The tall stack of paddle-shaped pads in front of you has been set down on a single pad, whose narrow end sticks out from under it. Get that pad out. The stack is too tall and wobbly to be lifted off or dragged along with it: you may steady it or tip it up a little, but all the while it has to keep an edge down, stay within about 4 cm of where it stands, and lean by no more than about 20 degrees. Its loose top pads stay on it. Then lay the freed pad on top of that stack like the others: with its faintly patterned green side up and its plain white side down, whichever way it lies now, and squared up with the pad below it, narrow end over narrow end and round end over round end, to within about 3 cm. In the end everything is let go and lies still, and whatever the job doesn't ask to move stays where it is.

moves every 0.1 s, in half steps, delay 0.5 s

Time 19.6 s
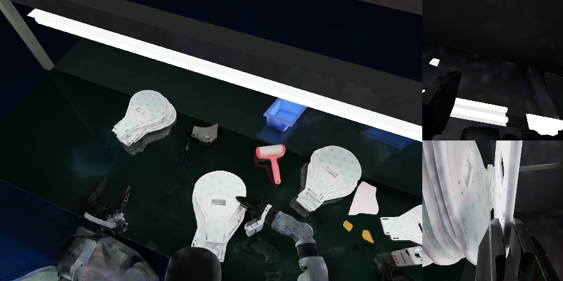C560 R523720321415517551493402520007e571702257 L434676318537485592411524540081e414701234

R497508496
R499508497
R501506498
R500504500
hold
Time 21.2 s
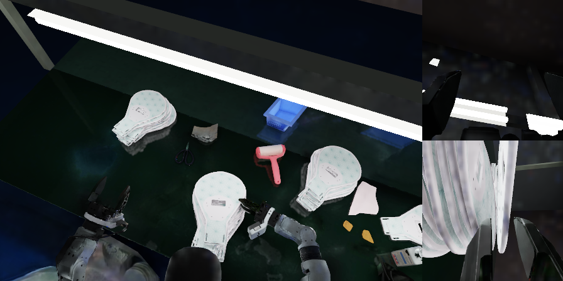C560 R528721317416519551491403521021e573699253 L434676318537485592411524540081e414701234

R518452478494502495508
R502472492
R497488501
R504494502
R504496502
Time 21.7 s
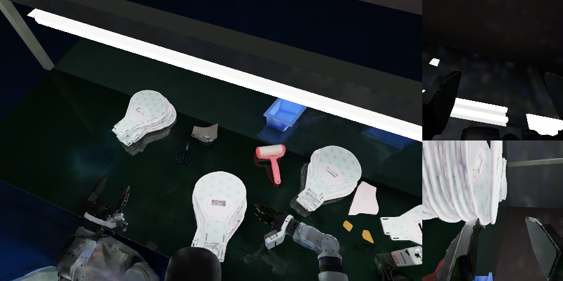C560 R540712309422534552479407529052e576686246 L434676318537485592411524540081e414701234

R504496502
R504496502
R504498502
hold
hold
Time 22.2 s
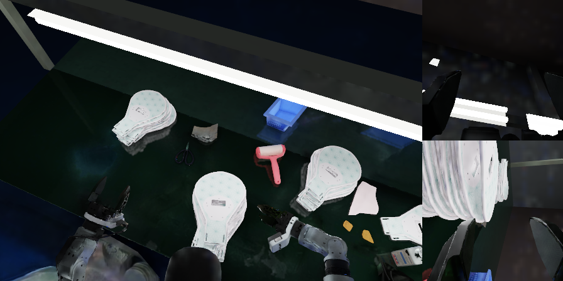C560 R539708307421534551479407529053e575680244 L434676318537485592411524540081e414701234

hold
hold
hold
hold
hold
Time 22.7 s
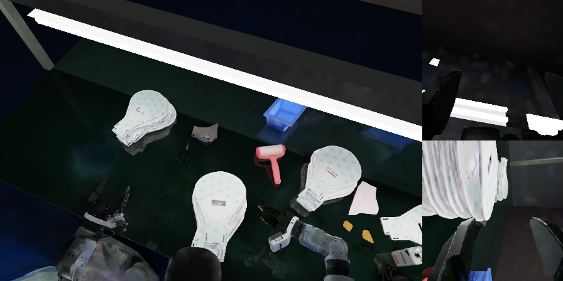C560 R540708308421533552480407529053e575680244 L434676318537485592411524540081e414701234

hold
hold
hold
hold
hold
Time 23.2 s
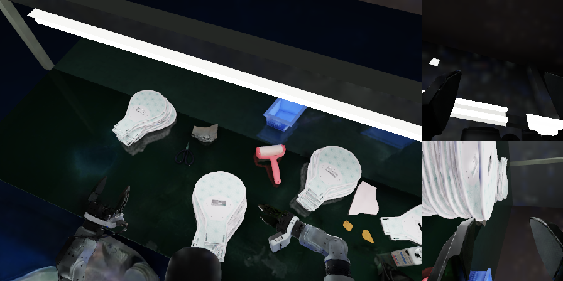C560 R540708308421533552480407529053e575680244 L434676318537485592411524540081e414701234

hold
hold
hold
hold
hold
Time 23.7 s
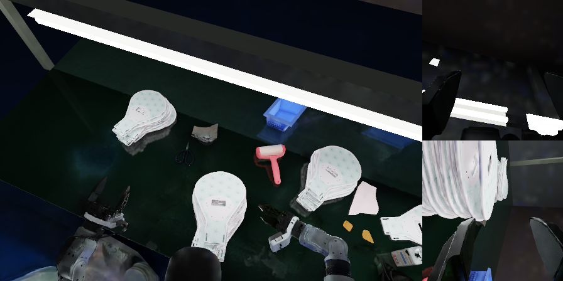C560 R540708308421533552480407529053e575680244 L434676318537485592411524540081e414701234

done
